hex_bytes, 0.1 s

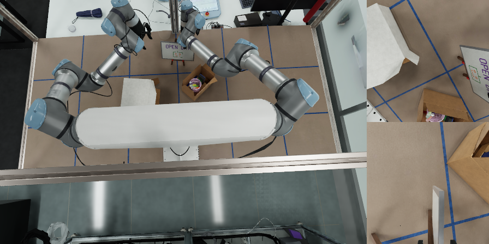R 2 1445 918, -3 95 -31, -9 -32 -94, 37. L -228 1176 761, 31 94 -16, 46 0 89, 76. Camera 1645, -1 98 22, 100 1 0

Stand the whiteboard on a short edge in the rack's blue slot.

7F77FE7F780080080096280080080080080080020C
